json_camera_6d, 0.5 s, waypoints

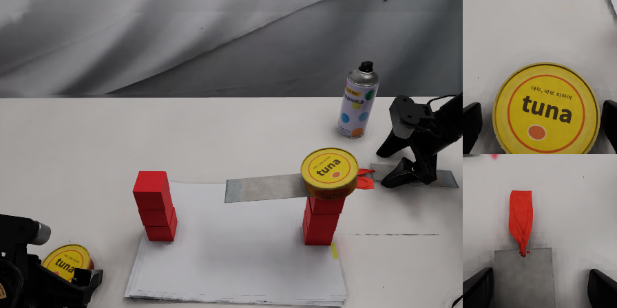R 294 23 650, -46 56 68, 20 -68 70, 73. L -250 177 512, 15 10 98, 98 10 -16, 97. Camera 488, -4 -73 -69
{"right": {"position": [0.294, 0.023, 0.650], "rotation": [-0.863, -0.462, -0.205, 0.200, -0.684, 0.702], "gripper": 0.073}, "left": {"position": [-0.250, 0.177, 0.512], "rotation": [0.109, -0.991, 0.081, 0.983, 0.095, -0.156], "gripper": 0.097}}

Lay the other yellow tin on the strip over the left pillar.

{"right": {"position": [0.333, 0.035, 0.638], "rotation": [-0.827, -0.509, -0.240, 0.218, -0.682, 0.698], "gripper": 0.072}, "left": {"position": [-0.248, 0.173, 0.513], "rotation": [0.114, -0.991, 0.070, 0.982, 0.102, -0.160], "gripper": 0.098}}
